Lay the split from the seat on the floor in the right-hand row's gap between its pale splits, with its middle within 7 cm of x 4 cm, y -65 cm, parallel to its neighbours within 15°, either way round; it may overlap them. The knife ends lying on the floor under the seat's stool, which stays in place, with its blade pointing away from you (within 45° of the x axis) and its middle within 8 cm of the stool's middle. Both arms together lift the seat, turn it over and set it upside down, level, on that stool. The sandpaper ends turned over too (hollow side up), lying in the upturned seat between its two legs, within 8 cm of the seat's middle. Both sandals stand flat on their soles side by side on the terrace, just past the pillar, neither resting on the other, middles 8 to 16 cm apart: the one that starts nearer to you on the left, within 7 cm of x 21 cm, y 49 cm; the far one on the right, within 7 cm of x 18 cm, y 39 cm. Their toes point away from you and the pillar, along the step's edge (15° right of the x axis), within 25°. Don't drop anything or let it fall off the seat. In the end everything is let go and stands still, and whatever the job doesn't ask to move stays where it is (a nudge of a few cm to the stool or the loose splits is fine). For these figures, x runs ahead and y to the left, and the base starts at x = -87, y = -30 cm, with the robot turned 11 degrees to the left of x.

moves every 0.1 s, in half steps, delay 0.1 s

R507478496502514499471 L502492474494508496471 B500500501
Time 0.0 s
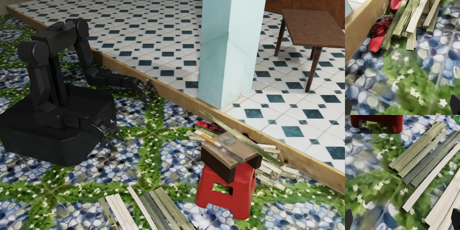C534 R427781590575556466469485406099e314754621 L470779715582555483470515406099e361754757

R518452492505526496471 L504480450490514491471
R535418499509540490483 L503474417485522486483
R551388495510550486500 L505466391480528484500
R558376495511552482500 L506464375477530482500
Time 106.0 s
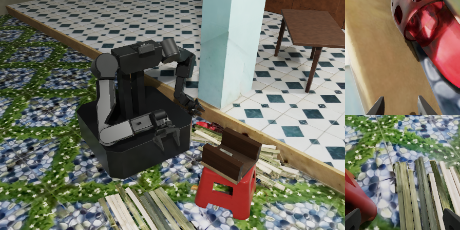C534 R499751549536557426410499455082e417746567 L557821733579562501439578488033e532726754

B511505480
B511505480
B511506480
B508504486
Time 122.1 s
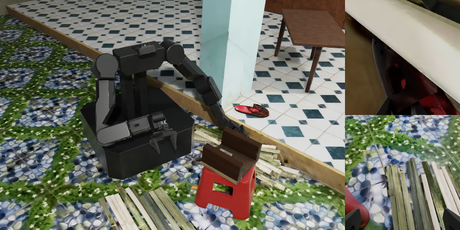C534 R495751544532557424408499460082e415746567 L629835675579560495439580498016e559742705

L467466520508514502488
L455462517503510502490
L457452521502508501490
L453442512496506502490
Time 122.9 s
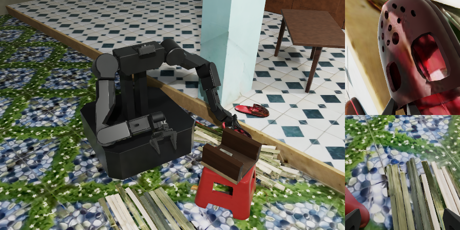C534 R495751544532557424408499460082e415746567 L615818683579562495438579504011e563725724

L486374485476482505490
L499384506477486503490
L504410525482486503490
L509454554492490502490e501442529
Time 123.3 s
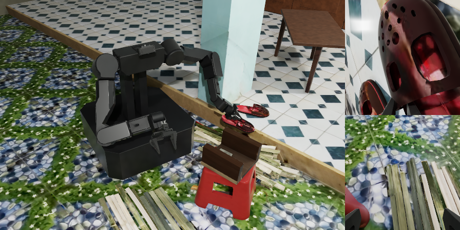C534 R495751544532557424408499460082e415746567 L615799684578563498438577484011e566711731

L515484565497496501490e496460526
L520500579500494500490
L530502587504494500490
L542496595507492497490
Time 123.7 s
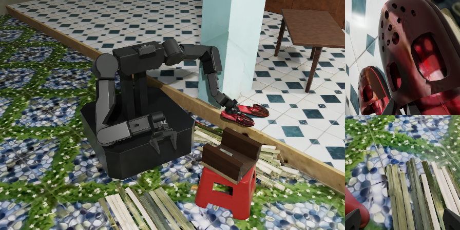C534 R495751544532557424408499460082e415746567 L615797695577564497437574477011e565704735

L544494591505492496490
L537498590504492498490
L536498591505492499490
L531496577505494499490
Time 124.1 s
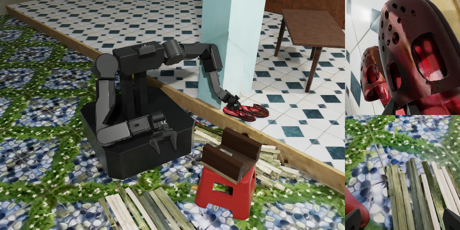C534 R495751544532557424408499460082e415746567 L622799713577564501438574475011e564701738

L526494562505494496490
L516494535
L509494520
L504496509
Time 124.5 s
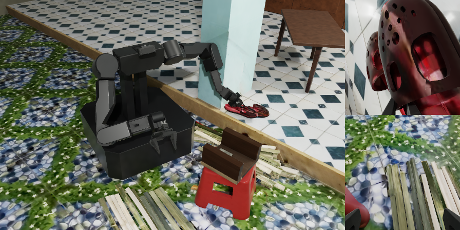C534 R495751544532557424408499460082e415746567 L625798719578563504440576475011e564700739

L504496509
L504496509
L504496509
L502496508
L501498505
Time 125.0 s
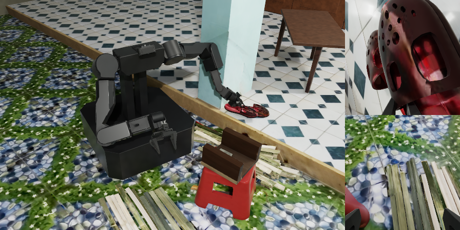C534 R495751544532557424408499460082e415746567 L625798720578563504440576475011e564700739

hold
hold
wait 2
L503512499508500502490
L504526500516500505490
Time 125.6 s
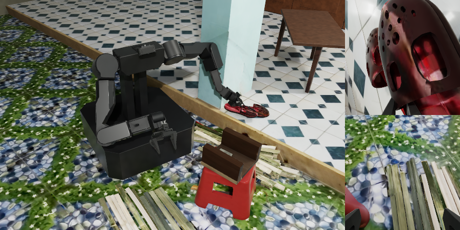C534 R495751544532557424408499460082e415746567 L625799721577563506440576475011e564700739

L507532492514502504490
L502532492508500502490
L494532499506500501490
L487536502
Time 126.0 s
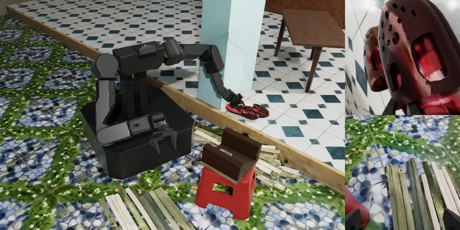C534 R495751544532557424408499460082e415746567 L627801721576564511439577481011e565703737

L488534497
L491530495
L492522493
L490518494
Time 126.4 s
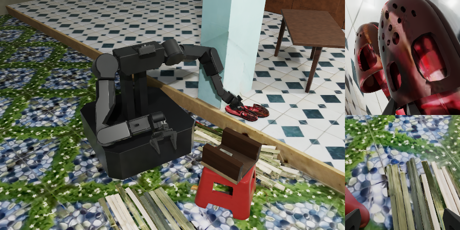C534 R495751544532557424408499460082e415746567 L627805722576564512439577482011e564707736

L490514494
L488514493
L488514493
L488514493
L487514495
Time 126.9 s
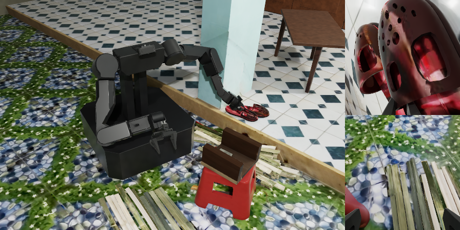C534 R495751544532557424408499460082e415746567 L627805721577563512439577482011e563707736

L488514497
L488512497
L488512497
L488510497
L488510497
L489510498501500503523
L490510501501500503523
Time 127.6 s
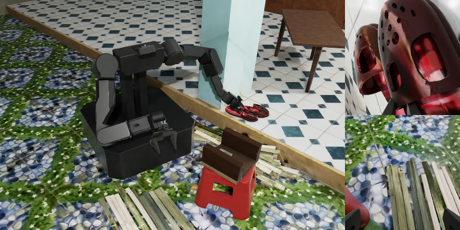C534 R495751544532557424408499460082e415746567 L627806721577563512439577482012e563708736

L493508500501500503520
L499502497499500502505
L499502497
hold
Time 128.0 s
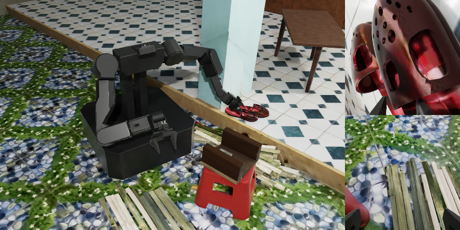C534 R495751544532557424408499460082e415746567 L626807721577563513439577482029e563709736

hold
L483500501
L469500505
L448492494
L439480485
L448450458
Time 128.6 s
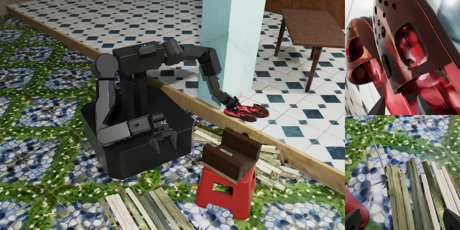C534 R495751544532557424408499460082e415746567 L619807722575564514438576482031e563707737

L461422437
L478394415492506498500
L480386404488504497500
L471402404473492502500
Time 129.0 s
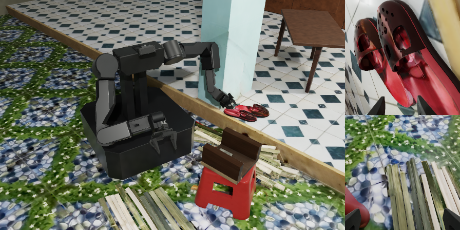C534 R495751544532557424408499460082e415746567 L609795715575565515438576480031e565698738

L465420407459486506500
L472428411452482506500
L475434417450480505500
L481434419450478503500e457504549
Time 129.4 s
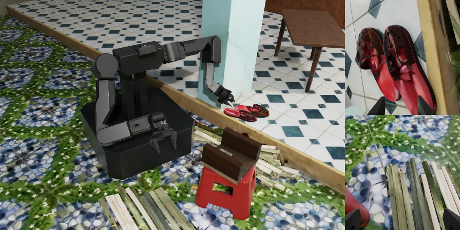C534 R495751544532557424408499460082e415746567 L602781700570571506440563450031e565689740

L470442429449472507500e443524557
L472452446455474508500
L481450442460482504500
L496454449468488499500
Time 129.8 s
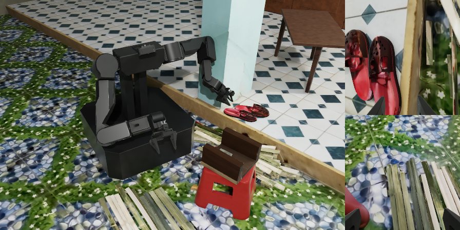C534 R495751544532557424408499461082e415746567 L596774690565576497448542425031e557693748

L498464460477490500500
L503476476487494499500
L507478481493498496500
L507484488
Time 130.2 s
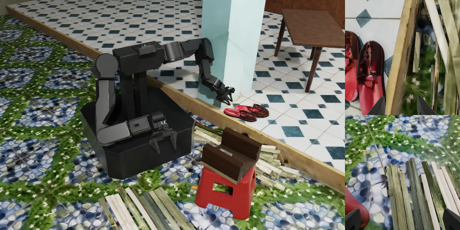C534 R495751544532557424408499461082e415746567 L594771687565576493451534420031e554695750

L507486488
L507486488
L507486488
L505488491
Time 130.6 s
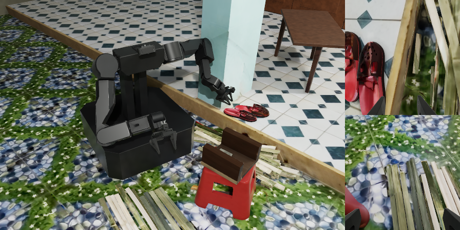C534 R495751544532557424408499461082e415746567 L594771686565575493452534419031e554696750

L507490492
L505494496
L502498497
L502498497
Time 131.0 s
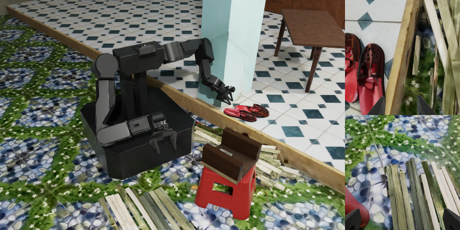C534 R495751544532557424408499461082e415746567 L595770686566575493452534419031e554695750

L502498497
hold
hold
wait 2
L511514528508494510468
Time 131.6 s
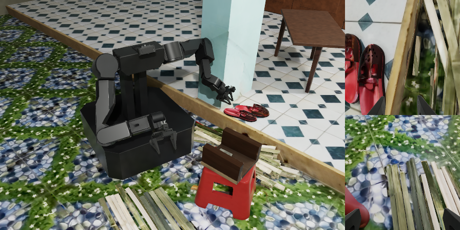C534 R495751544532557424408499461082e415746567 L595769685566575492452534419031e554695750

L523530555515486518468
L545538589525478520482
L550552616532474524500
L555550619535474523500
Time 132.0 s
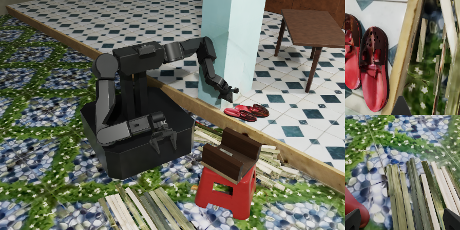C534 R495751544532557424408499461082e415746567 L599776695552585507454534418000e556692748

L554550620534472525500
L555548619534474525500
L556548621535472523500
L550560611530476520500e530522465
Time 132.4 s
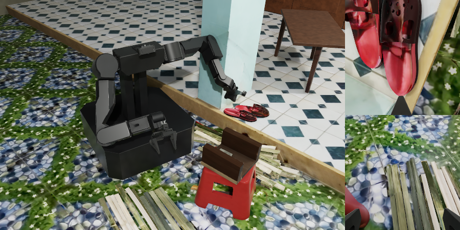C534 R495751544532557424408499461082e415746567 L605784712533590528459541418000e561689744

L548570603526480515500e522544467
L532582587518484508500
L519588574512488503500
L502578555506492501500
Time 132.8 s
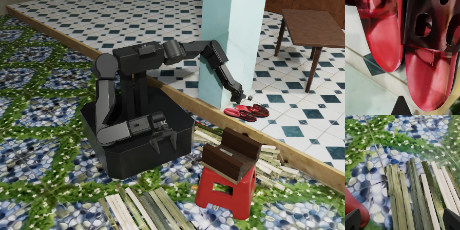C534 R495751544532557424408499461082e415746567 L615797724522588541462547420000e566696737

L489568549505492503500
L491538539506496501500
L495520525504496500500
L490514520
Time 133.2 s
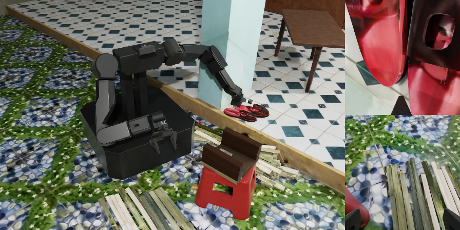C534 R495751544532557424408499461082e415746567 L615804728520588542464547419000e565703736

L489514519
L489514519
L489514519
L488514516
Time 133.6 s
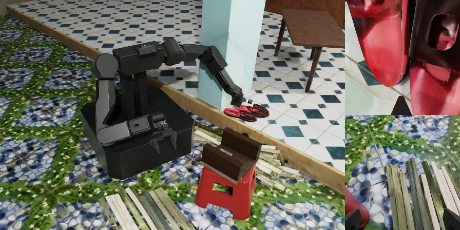C534 R495751544532557424408499461082e415746567 L615804730520588543464548420000e565704737

L492508509
L497504505
hold
hold
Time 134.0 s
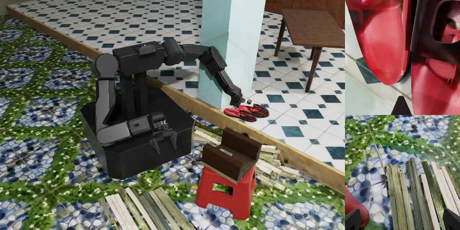C534 R495751544532557424408499461082e415746567 L614805730520588544464548420000e564704737

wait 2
L499506502
L500512504
L502514504
L504514500
